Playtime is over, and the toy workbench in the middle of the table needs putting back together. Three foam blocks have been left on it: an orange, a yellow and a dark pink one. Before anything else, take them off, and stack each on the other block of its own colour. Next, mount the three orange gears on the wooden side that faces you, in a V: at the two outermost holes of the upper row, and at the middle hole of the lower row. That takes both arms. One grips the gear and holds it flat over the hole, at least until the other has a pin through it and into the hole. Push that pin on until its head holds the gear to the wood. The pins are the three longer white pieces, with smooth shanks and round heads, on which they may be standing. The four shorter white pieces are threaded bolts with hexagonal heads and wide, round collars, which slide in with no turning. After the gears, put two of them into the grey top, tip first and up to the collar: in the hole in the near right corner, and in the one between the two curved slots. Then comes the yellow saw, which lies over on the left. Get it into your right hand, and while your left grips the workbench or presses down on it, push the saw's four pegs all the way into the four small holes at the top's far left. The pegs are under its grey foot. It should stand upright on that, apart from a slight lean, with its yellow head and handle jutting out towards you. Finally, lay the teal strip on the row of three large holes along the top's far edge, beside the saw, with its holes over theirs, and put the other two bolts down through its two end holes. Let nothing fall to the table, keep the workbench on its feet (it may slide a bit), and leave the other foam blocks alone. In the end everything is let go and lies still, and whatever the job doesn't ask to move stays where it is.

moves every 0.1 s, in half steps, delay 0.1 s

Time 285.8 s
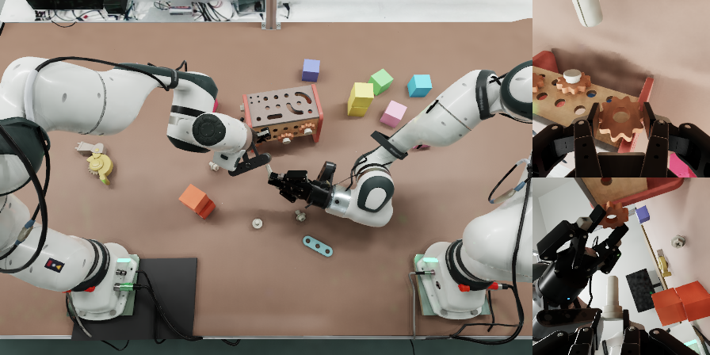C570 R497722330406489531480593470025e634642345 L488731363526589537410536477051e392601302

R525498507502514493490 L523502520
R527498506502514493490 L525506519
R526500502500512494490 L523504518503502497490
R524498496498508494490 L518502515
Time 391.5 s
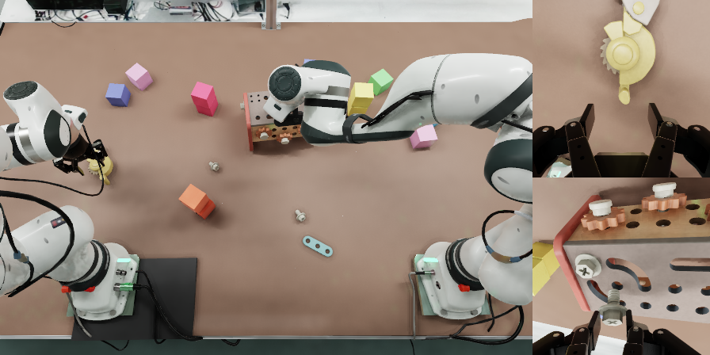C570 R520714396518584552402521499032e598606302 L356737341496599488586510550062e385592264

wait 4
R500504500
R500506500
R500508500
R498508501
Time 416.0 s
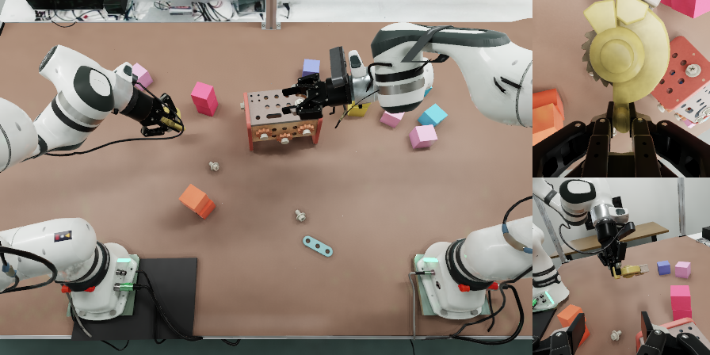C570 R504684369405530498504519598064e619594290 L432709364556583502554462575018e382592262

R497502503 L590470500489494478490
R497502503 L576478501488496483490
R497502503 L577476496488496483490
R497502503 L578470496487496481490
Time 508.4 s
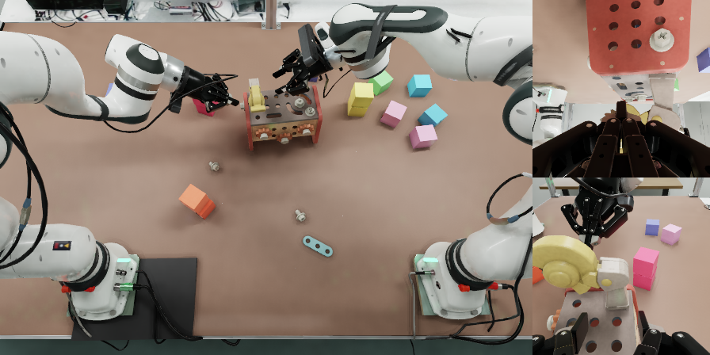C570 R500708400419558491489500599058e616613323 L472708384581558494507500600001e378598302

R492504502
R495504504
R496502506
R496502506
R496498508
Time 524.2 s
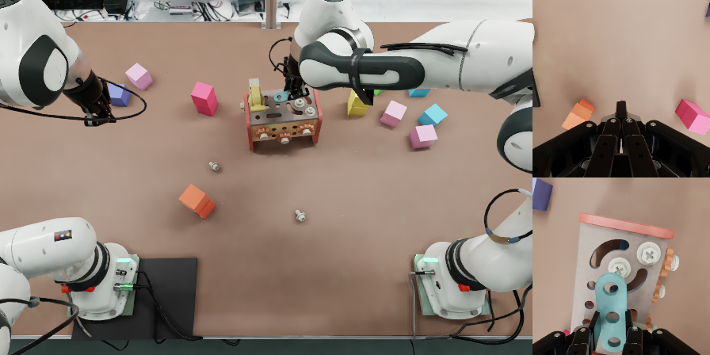C570 R511708394481598500527505404030e606609313 L396679351500600500499500600001e388602231

R464530539489526506490
R464530533489524506490
R468530529491520505490
R471530522491514505490
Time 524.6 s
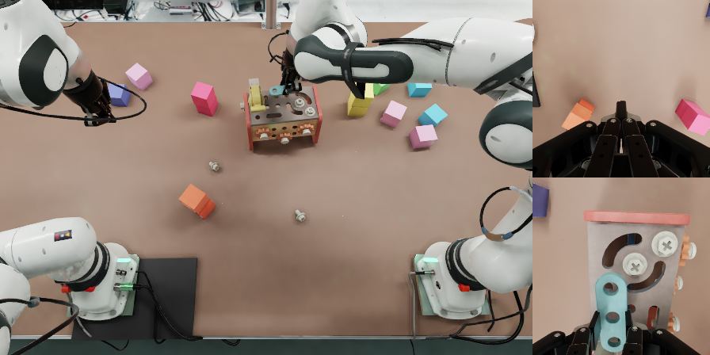C570 R508711399480598500516503401030e603613317 L396679351500600500499500600001e388602231

R473530515492510502490
R475528508494506502490
R477528506494506502490
R478528505496504501490
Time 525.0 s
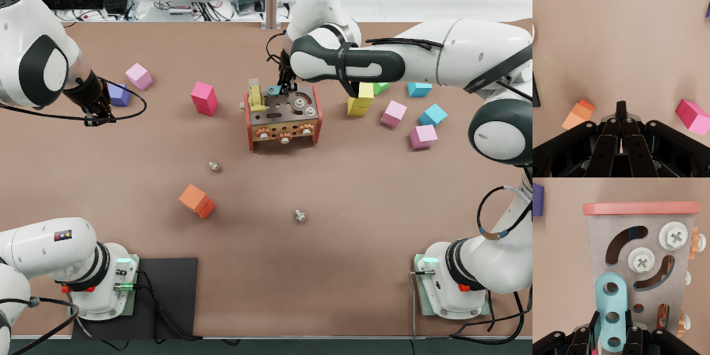C570 R506714400479598499513502401030e601616319 L396679351500600500499500600001e388602231

R481528506497504503490
R483524507
R485518507
R487514506
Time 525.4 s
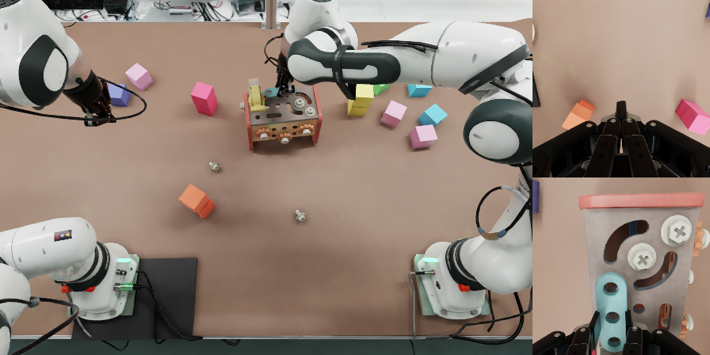C570 R504717400479598499513501401030e601617320 L396679351500600500499500600001e388602231

R489512506
R489510506
R489510506
R490508503
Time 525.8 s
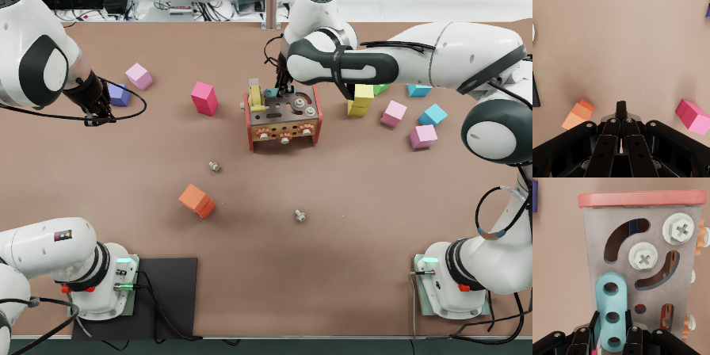C570 R504717400479598498512501401030e600618320 L396679351500600500499500600001e388602231

R494504502
hold
hold
hold
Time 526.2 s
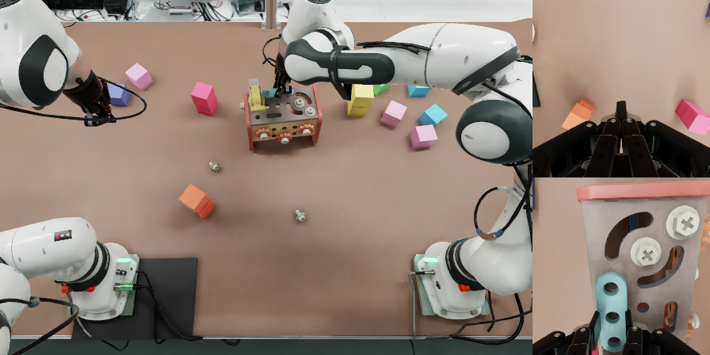C570 R503718401478598498511500401030e599619321 L396679351500600500499500600001e388602231

R504498499
R503498497
R503498497
R503500497
R503500497
R503498497
R503500497
R503500497
R503500497
R503500497
R503500497
R503500497
R503500497
R503498497
R504498499
R504498499
R502498499
R501502497
R499506498
R497512499
R496514499502500499490
R492514501
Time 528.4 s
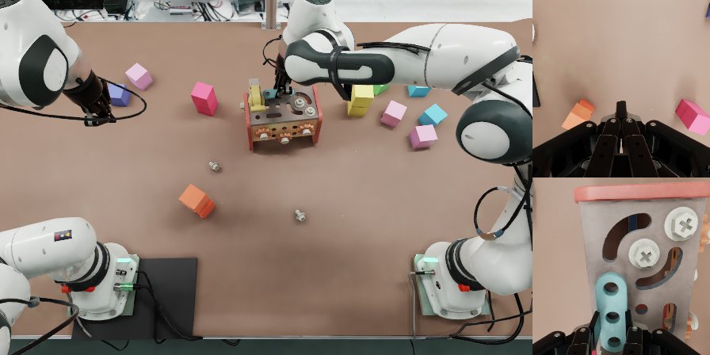C570 R503719400478598497511500401030e599619321 L396679351500600500499500600001e388602231

R490514503
R489514504
R487514506
R490514508
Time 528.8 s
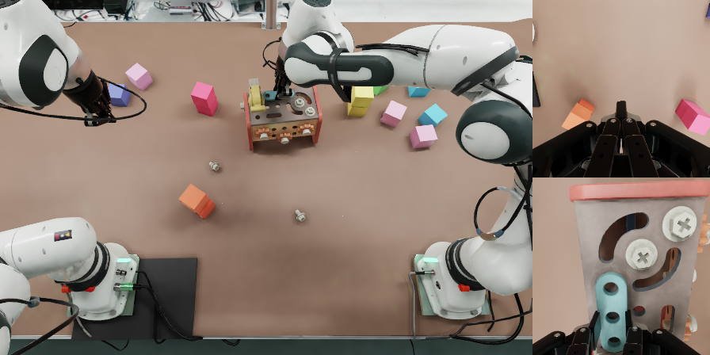C570 R503720399479598497512500401030e599619321 L396679351500600500499500600001e388602231

R490514509
R490514509
R490514509
R489514510
R489514512
R490514509
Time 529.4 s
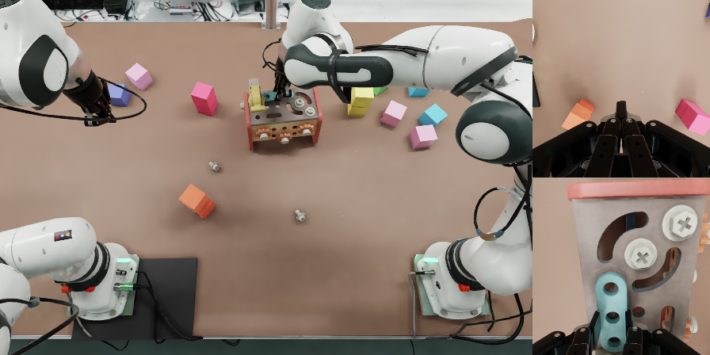C570 R503721399479598497512500401030e599619321 L396679351500600500499500600001e388602231

R490512509
R492512509
R492510509
R492510509
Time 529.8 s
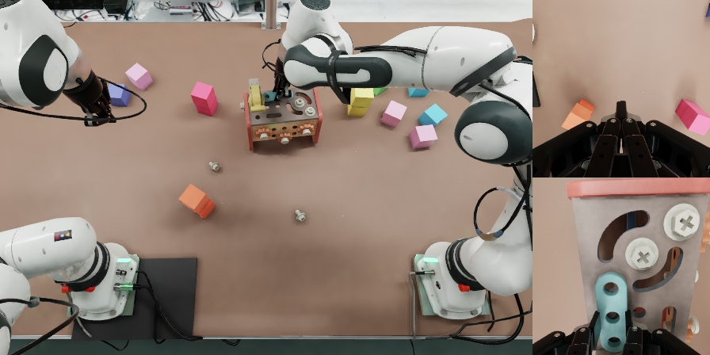C570 R502721399478598498512500401030e598619321 L396679351500600500499500600001e388602231

R494506508
R494502508
R496500508
R497500505
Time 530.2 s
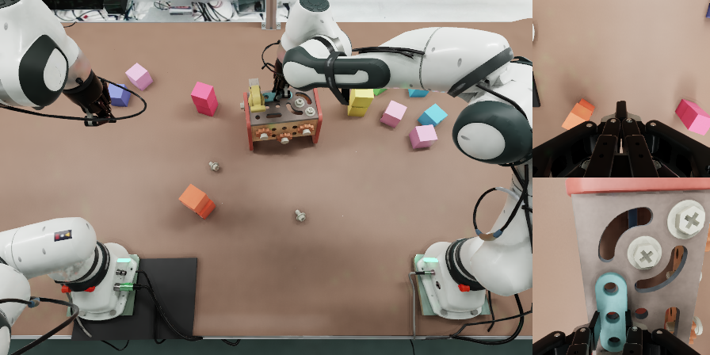C570 R502722400478598498512501401030e598620321 L396679351500600500499500600001e388602231

hold
hold
hold
hold
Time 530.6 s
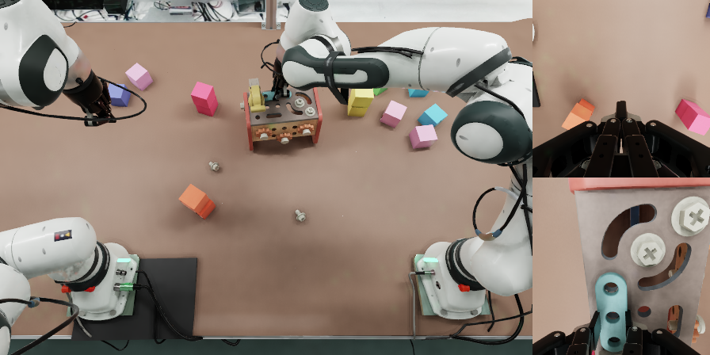C570 R501722400478597498511501401030e598620321 L396679351500600500499500600001e388602231

hold
R502500499499500498521
R502500499499500498521
R502500499499500498521
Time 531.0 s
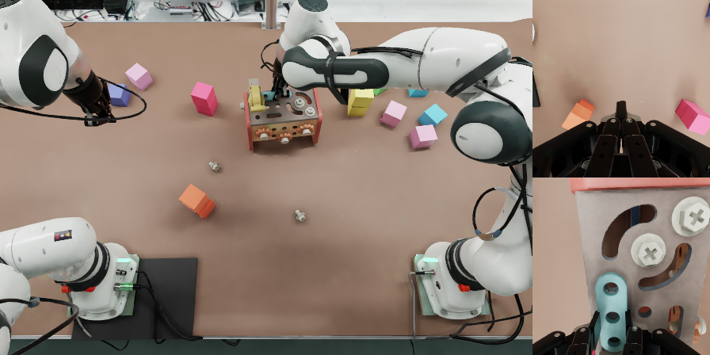C570 R501722400478598499511501401034e598620321 L396679351500600500499500600001e388602231

R502500499499500498513
hold
hold
hold
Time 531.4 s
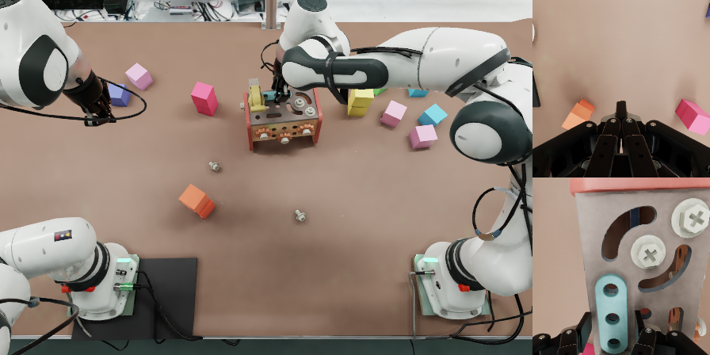C570 R502723400479598498511501401051e597621322 L396679351500600500499500600001e388602231

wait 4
R499496498
R499494498
R499492498
R502490499
R502492499
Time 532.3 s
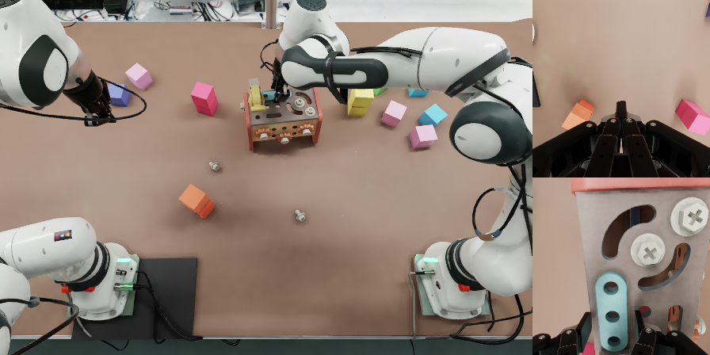C570 R501722400479598499511501401051e597621321 L396679351500600500499500600001e388602231

R504494499
R503496497
R503496497
R503496497
R503496497
R503496497
R503496497
R503496497
R503496497
R503496497
R503496497
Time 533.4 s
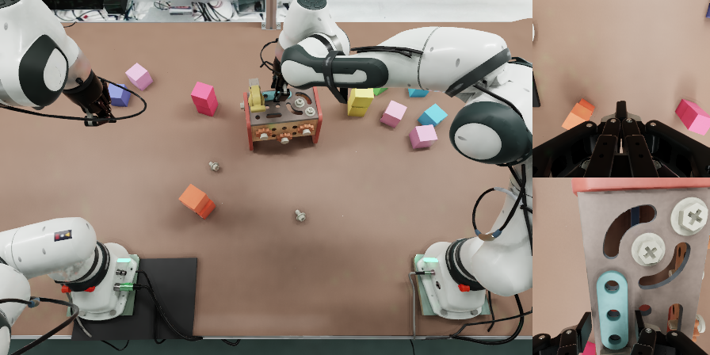C570 R501721401479598499511501401051e597621321 L396679351500600500499500600001e388602231

R503498497
hold
hold
R501502497
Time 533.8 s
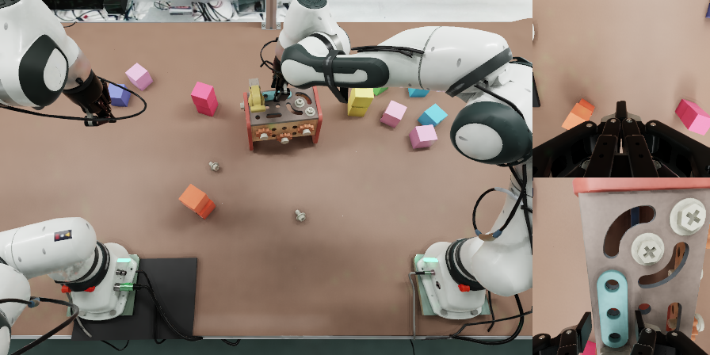C570 R502721400480598498511501401051e597620321 L396679351500600500499500600001e388602231

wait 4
R505468496501498502500
R513436494501496502500
R527422468508482504500
R540418443512468505500
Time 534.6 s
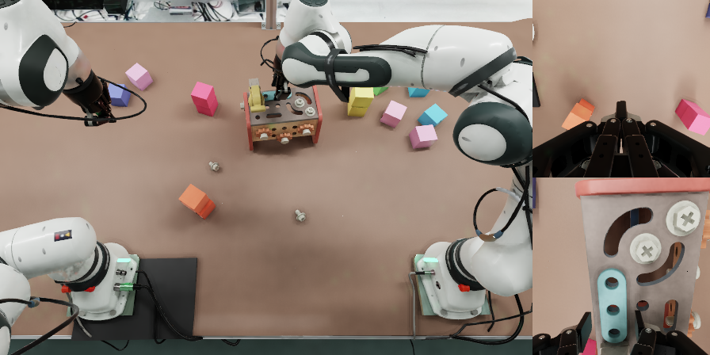C570 R502717400479598500512502401051e599618319 L396679351500600500499500600001e388602231

R549442419516456505500
R551464406518450509500
R549486400520448508500
R550496402520446508500
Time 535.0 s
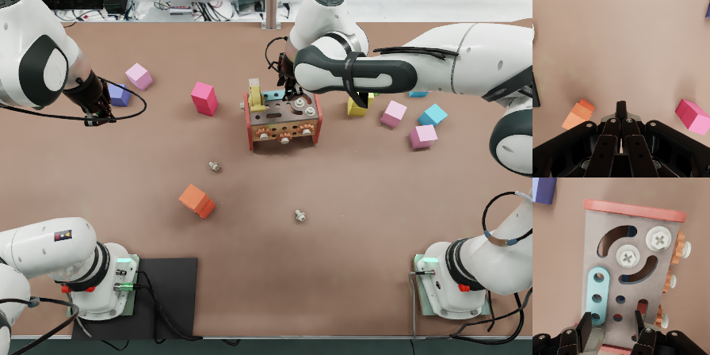C570 R508708391478598504530511405051e605607310 L396679351500600500499500600001e388602231

R542500409521446508500
R534500416523446507500
R518502425523448505500
R505504431525448505500
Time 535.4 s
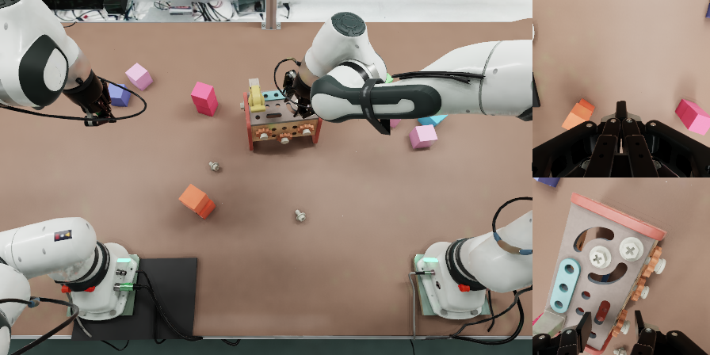C570 R514709378475597508553521418051e611599299 L396679351500600500499500600001e388602231

R489508440525448505500
R477510449525448505500
R469514455525448505500
R462516460526448502500
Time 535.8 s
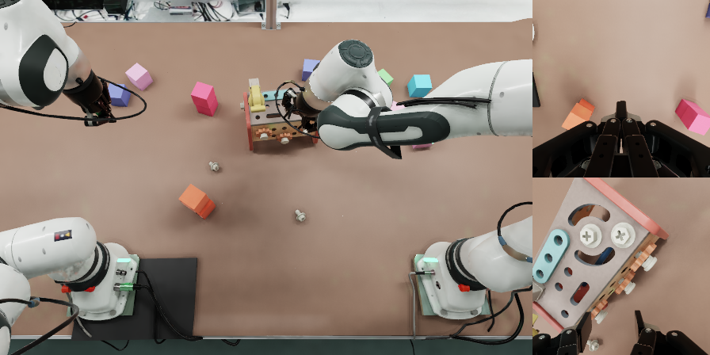C570 R513712367472595514573530438051e613596292 L396679351500600500499500600001e388602231

R459518463528446501506
R454518462529446499506
R450520462529446499505
R445522461529446499500
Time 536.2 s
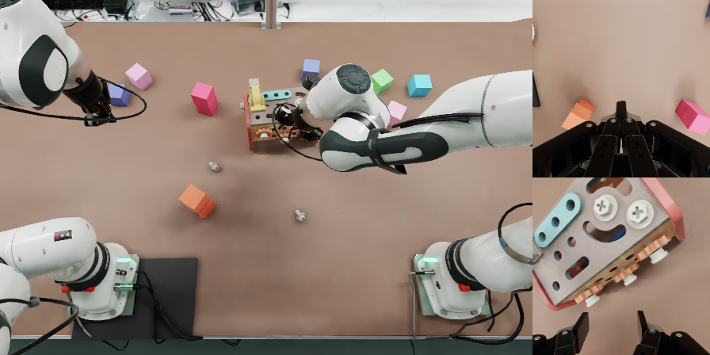C570 R509716361469593519585536462057e612596291 L396679351500600500499500600001e388602231

R443524462529446499500
R442528464529448499500
R441530469528448497500
R441532469528450497500
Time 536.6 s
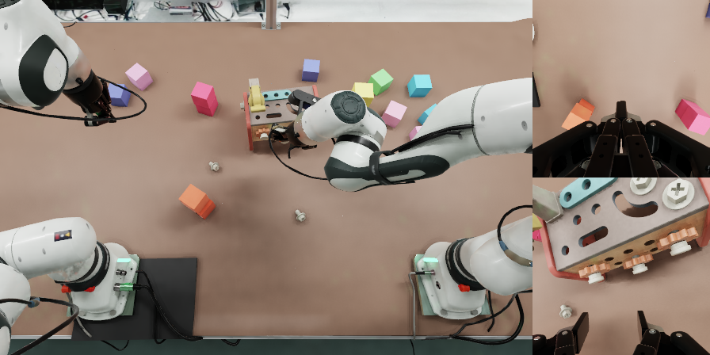C570 R505719355467591524592537488057e610597291 L396679351500600500499500600001e388602231

R437534468526452496500
R433536467526454496500
R422540473526456496500
R409542479528456495500
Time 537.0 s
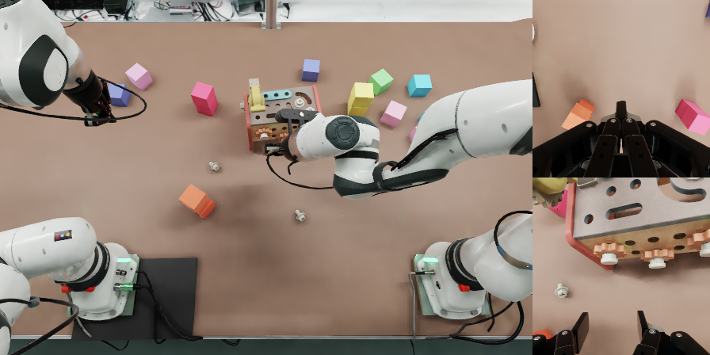C570 R500723348464589529593533516057e606599293 L396679351500600500499500600001e388602231

R394548490528456495500
R383554496527458493500
R396548504520468496500
R394550509520470496500
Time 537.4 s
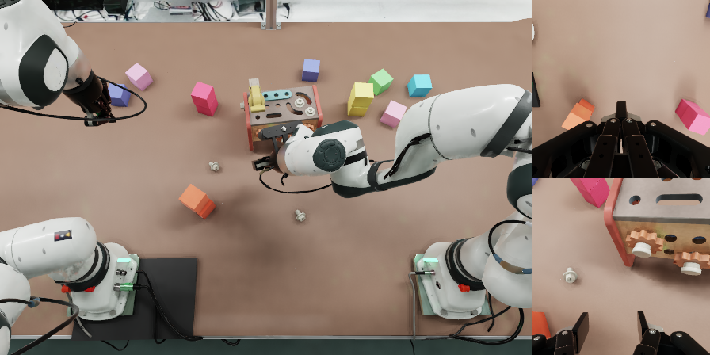C570 R489730344461586534588524541057e597604295 L396679351500600500499500600001e388602231

R393552514522470495500
R397548514522470495500
R393554514523470493500
R392554512523470493500
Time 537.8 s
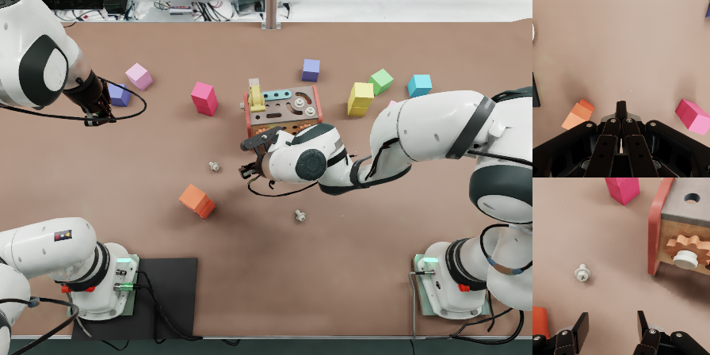C570 R480734344459584535583518553057e589609297 L396679351500600500499500600001e388602231

R395554513525472492500
R416542513519476494500
R425538514519478494500
R433532515517480494500
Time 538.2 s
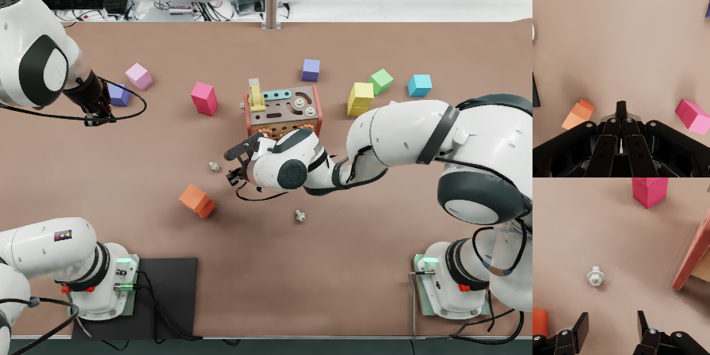C570 R469741344458582538577511563057e580617298 L396679351500600500499500600001e388602231

R438530516517480494500
R443528512515482495500
R447526511513484496500
R452526509513484496500
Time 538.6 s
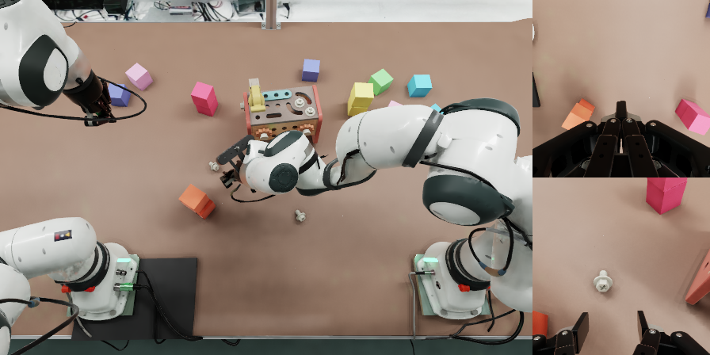C570 R465743344457581539574507567057e577620298 L396679351500600500499500600001e388602231

R454524508513486496500
R456524508513486496500
R456522508511486494500
R460520507511488494500
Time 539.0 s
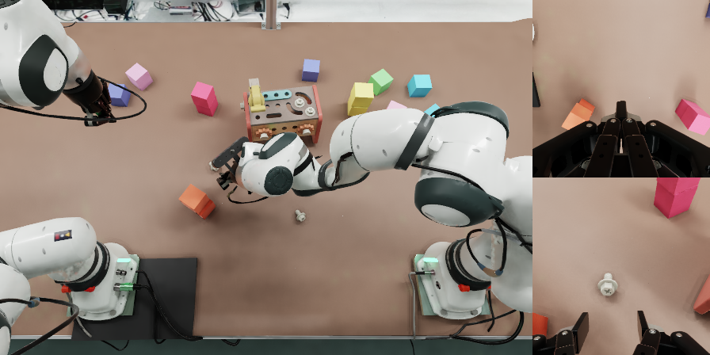C570 R461745344456580540571503571057e575623299 L396679351500600500499500600001e388602231

R466518507508490498500
R470518505506492498500
R474516504506492498500
R474514504506494498500
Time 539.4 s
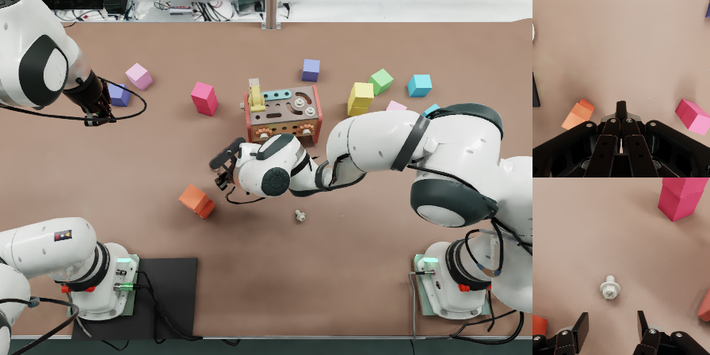C570 R460745345456580541570502572057e574624299 L396679351500600500499500600001e388602231

R476514504506494498500
R478514505504494499500
R484512503
R491506505
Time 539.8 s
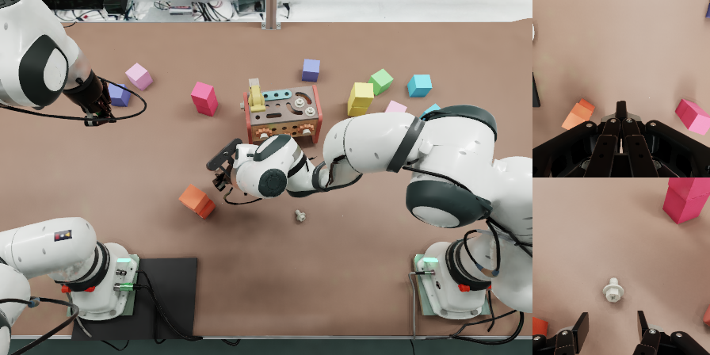C570 R457747345456580541568500574057e572626299 L396679351500600500499500600001e388602231

R497500503
R501496502
R504494499
R506494498
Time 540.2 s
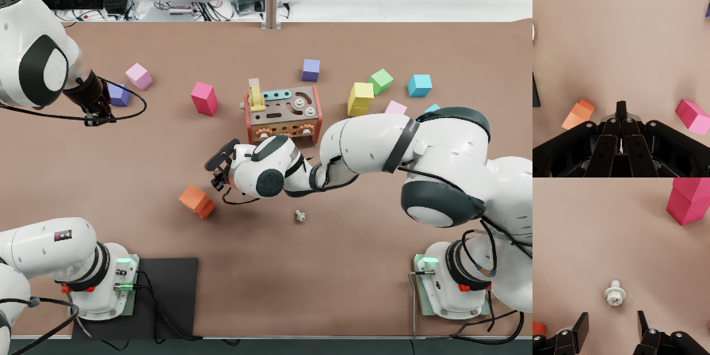C570 R456747346455579541567499574057e572628299 L396679351500600500499500600001e388602231

R506496498
R506496498
R506496498
R506496498
R506496498
R506496498
R506496498
R506496498
R506498498
R506500498
R504500499
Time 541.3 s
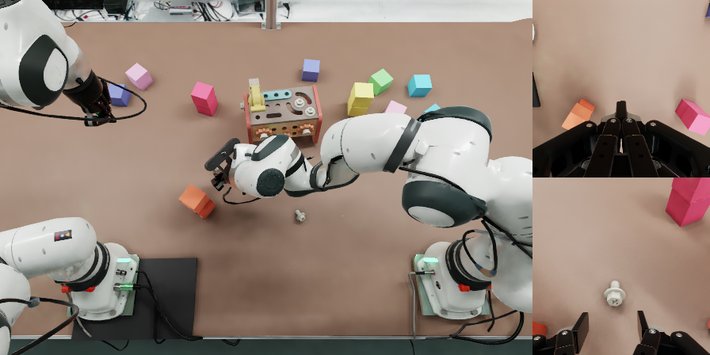C570 R457747345455580541567500574057e572627299 L396679351500600500499500600001e388602231

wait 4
R488518508
R477536514500504500500
R477536514
R469546521
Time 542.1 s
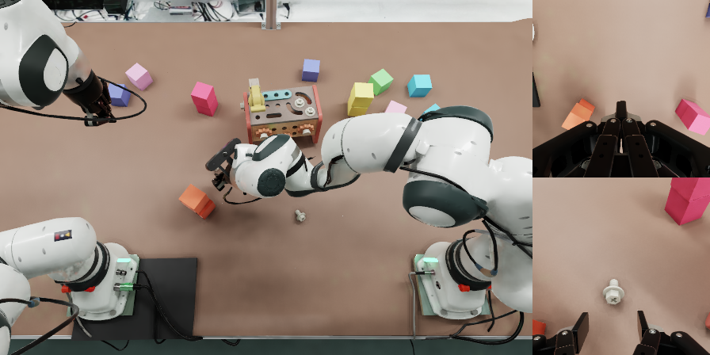C570 R457748346456580541567499574057e572627299 L396679351500600500499500600001e388602231

R464550524
R464546524
R464546524
R465542522
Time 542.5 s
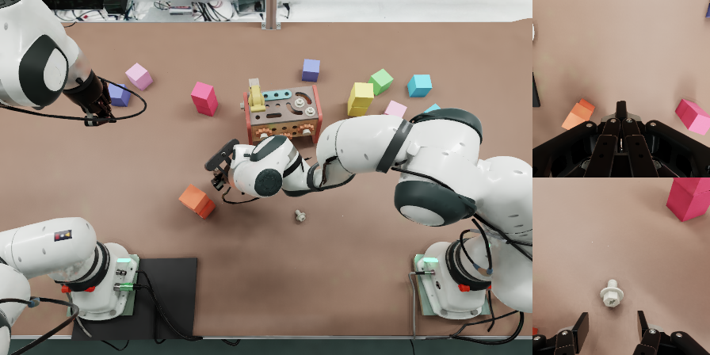C570 R455752348456580541568499574057e570632301 L396679351500600500499500600001e388602231

R466536519
R468534519
R470532518
R471530516
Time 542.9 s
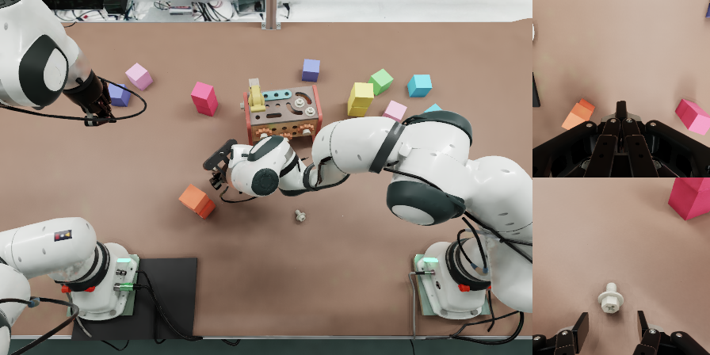C570 R453755349456580541568500573057e568635302 L396679351500600500499500600001e388602231

R475528514
R477526512
R478526509
R478524509
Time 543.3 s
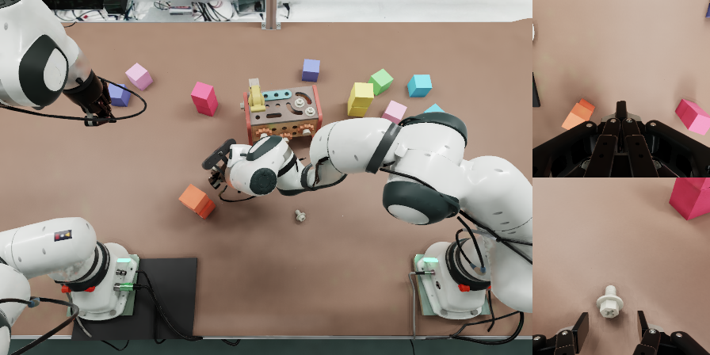C570 R452757350456579542568500573057e567637302 L396679351500600500499500600001e388602231

R478524509
R480522509
R482522508
R482520508
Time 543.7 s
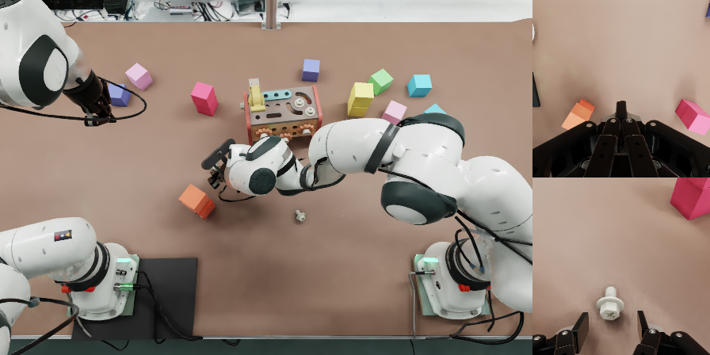C570 R452757351456579542568500573057e567638303 L396679351500600500499500600001e388602231

R483520507
R483518506
R485518505
R488514502
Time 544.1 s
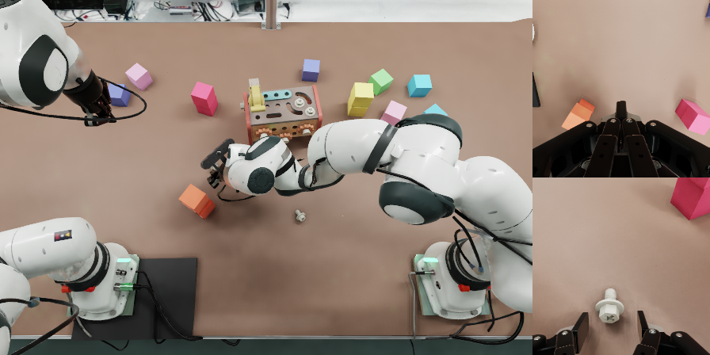C570 R451759351456580542568499573057e566640303 L396679351500600500499500600001e388602231

R492508501
R496502499
R500496500
R502494499
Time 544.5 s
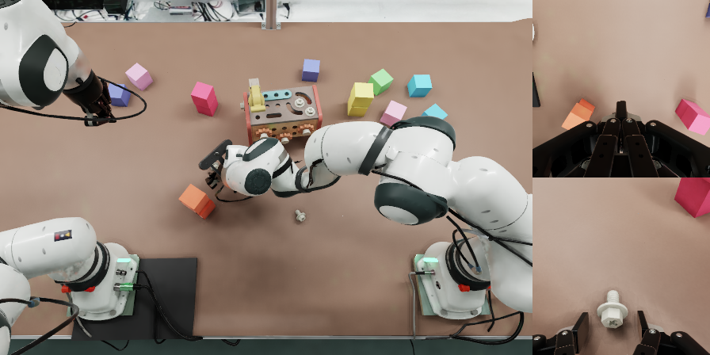C570 R449760352456580542568500573057e565642303 L396679351500600500499500600001e388602231

R504494499
R506496498
R506496498
R506496498
R506496498
R506496498
R506496498
R506496498
R506496498
R506498498
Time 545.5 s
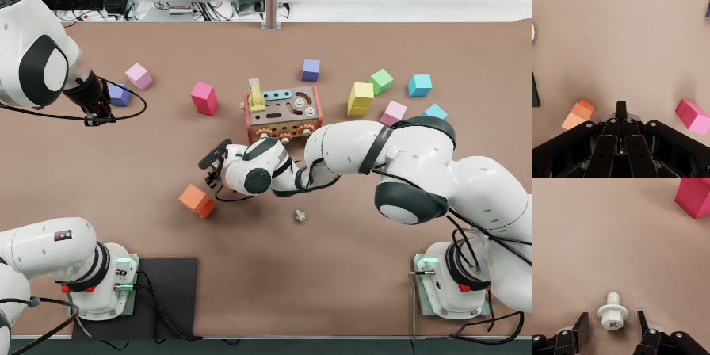C570 R449760352456579542568500573057e565642303 L396679351500600500499500600001e388602231

R506498498
R504500499
hold
hold
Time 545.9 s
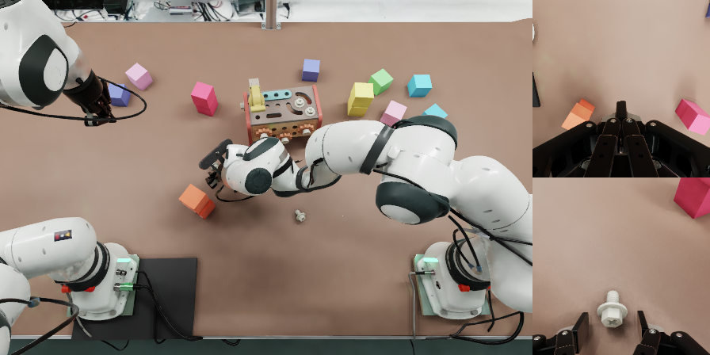C570 R450760351456580542568500573057e566641303 L396679351500600500499500600001e388602231

hold
hold
R498500501500500500460
R498500501500500500460
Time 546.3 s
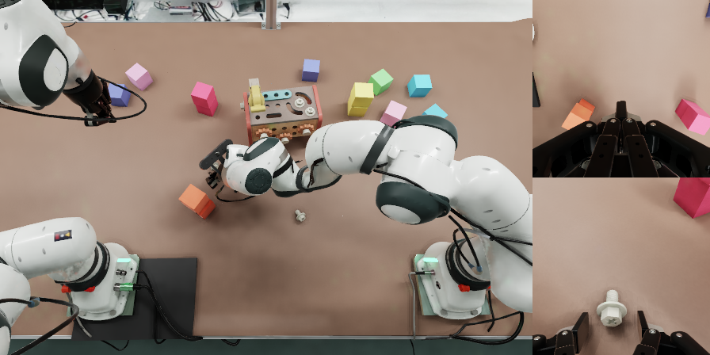C570 R450760351456580542569500573055e566641303 L396679351500600500499500600001e388602231

R498500501500500500460
R498500501500500500462
R498502501500500500469
R498502501500500500469
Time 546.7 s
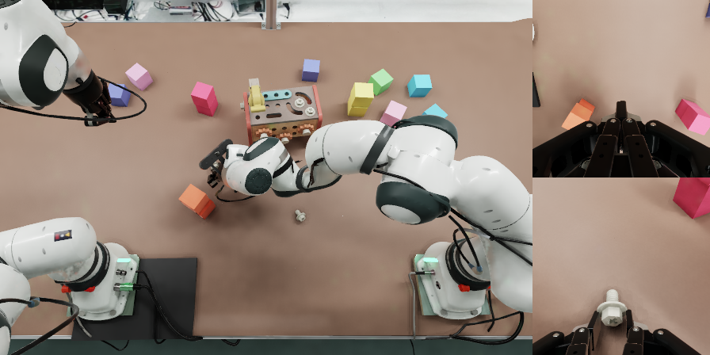C570 R450760352456580542569499573032e566641303 L396679351500600500499500600001e388602231

R497500499500500500469
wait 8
R506468500499502503490
R513434500497504503490
R542406499490512509490
R575390497483520514490
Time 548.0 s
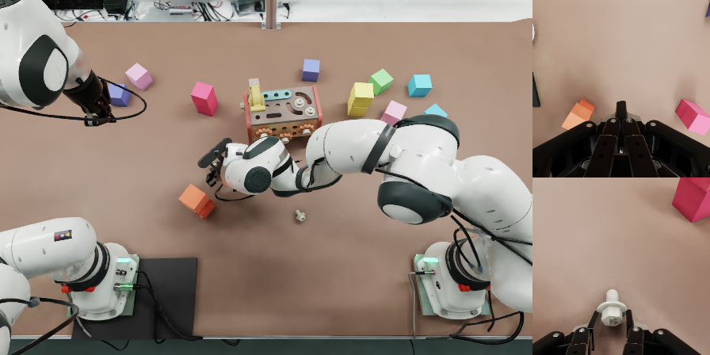C570 R449754352455579542570502572032e568636303 L396679351500600500499500600001e388602231

R609394492475530519490
R633404488467538521490
R647416488465540522490
R649424487466542524490
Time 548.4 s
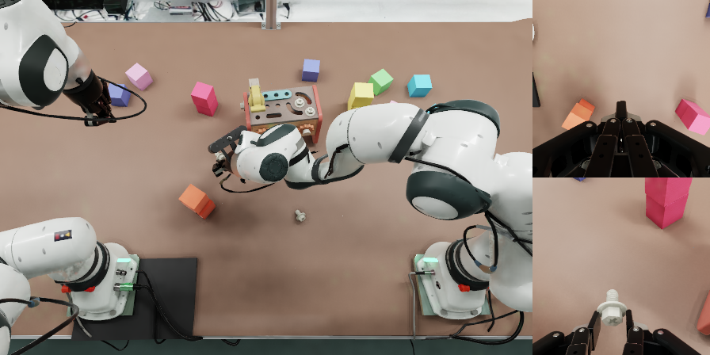C570 R460741352454580539577514562032e576624302 L396679351500600500499500600001e388602231

R641430488466542524490
R632434491466542524490
R615438496464542524490
R602442503464542524490
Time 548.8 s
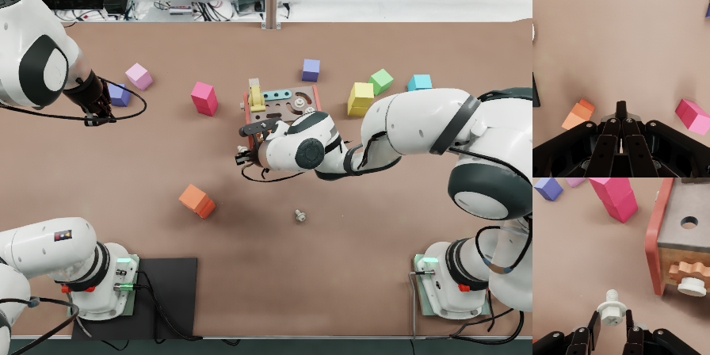C570 R478731352452580536585532541032e587611298 L396679351500600500499500600001e388602231

R586446512464542524490
R573452518462542525490
R553460514467536521490
R542468512474528517490
